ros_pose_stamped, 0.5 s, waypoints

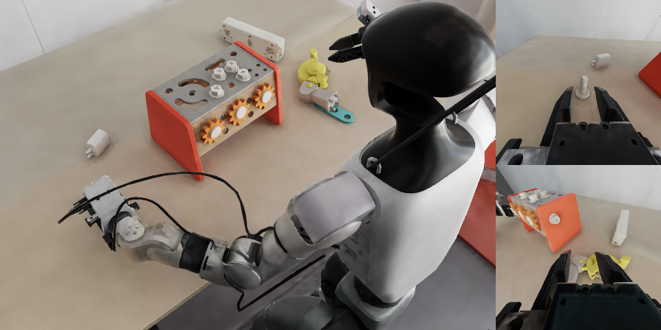R 375 -209 129, 56 72 -40, 76 -64 -8, 38. L 363 371 49, 96 8 -28, 9 -100 3, 32. Camera -220 415 780, 52 -35 -78, -55 -83 0
right_pose: {position: {x: 0.3746, y: -0.2086, z: 0.1291}, orientation: {x: -0.768, y: -0.333, z: -0.481, w: 0.261}}
right_gripper: {position: 0.0378}
left_pose: {position: {x: 0.3635, y: 0.3705, z: 0.0492}, orientation: {x: -0.797, y: -0.044, z: -0.602, w: 0.016}}
left_gripper: {position: 0.0323}

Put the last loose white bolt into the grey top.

right_pose: {position: {x: 0.3747, y: -0.2083, z: 0.1293}, orientation: {x: -0.769, y: -0.333, z: -0.480, w: 0.261}}
right_gripper: {position: 0.0385}
left_pose: {position: {x: 0.3929, y: 0.3720, z: 0.0375}, orientation: {x: -0.797, y: -0.035, z: -0.602, w: 0.019}}
left_gripper: {position: 0.0331}
